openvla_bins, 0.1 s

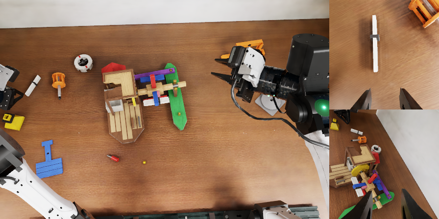R 121 -92 611, -78 -29 56, 34 -94 -1, 26. L -498 -52 921, 21 -10 97, 91 38 -16, 28. Camera 914, 0 -37 -93

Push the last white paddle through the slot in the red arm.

128 128 128 128 128 128 73 128 128 131 128 128 128 78
